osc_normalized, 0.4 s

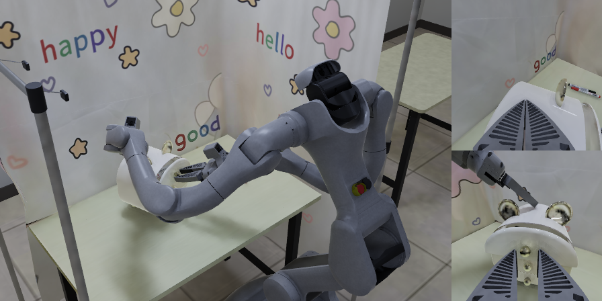R 472 177 189, 78 47 -41, 52 -86 0, 41. L 620 243 250, 52 -55 -65, -73 -69 -1, 0. Camera -794 1015 1332, 63 -53 -56, -64 -77 0

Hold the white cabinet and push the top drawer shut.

[0.069, 0.025, -0.002, 0.000, 0.000, 0.000, 0.31, -0.006, 0.001, -0.012, 0.002, 0.007, 0.003, 1.00]
